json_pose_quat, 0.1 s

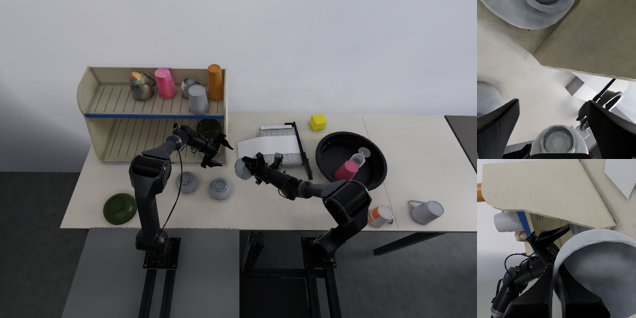R 316 -19 185, 68 70 -19, -22 -6 -97, 6. L 380 71 117, 10 -64 -76, 65 -54 54, 80. Camera -181 33 1017, 52 -2 -86, -1 -100 2
{"right": {"position": [0.316, -0.019, 0.185], "rotation": [0.601, -0.698, 0.331, -0.205], "gripper": 0.006}, "left": {"position": [0.380, 0.071, 0.117], "rotation": [0.339, 0.874, 0.340, -0.076], "gripper": 0.080}}

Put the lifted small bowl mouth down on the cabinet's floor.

{"right": {"gripper": 0.000}, "left": {"position": [0.374, 0.062, 0.122], "rotation": [0.369, 0.844, 0.362, -0.142], "gripper": 0.081}}
